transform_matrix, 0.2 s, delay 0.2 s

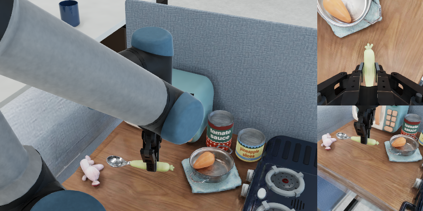R 319 33 60, 0 0 -100, -96 -26 0, 19. Camera -264 -266 647, 75 36 -56, 44 -90 0
matrix: 0.263 -0.965 -0.004 0.319 -0.965 -0.263 0.005 0.033 -0.006 0.003 -1.000 0.060; gripper: 0.019

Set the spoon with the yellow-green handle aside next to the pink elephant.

matrix: 0.488 -0.873 -0.002 0.370 -0.873 -0.488 0.000 0.050 -0.001 0.002 -1.000 0.041; gripper: 0.000
